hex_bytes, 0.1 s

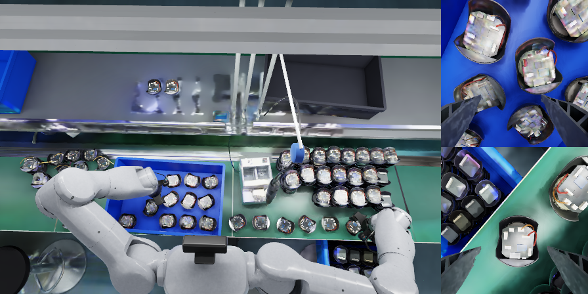R 594 1188 59, 0 100 0, -65 0 76, 82. L -303 1190 209, 0 100 0, 47 0 -88, 78. Camera 1254, -1 94 35, 100 1 0

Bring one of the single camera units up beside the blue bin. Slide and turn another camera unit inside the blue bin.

80080080080080080002982C8297FE7FA8087C50D1
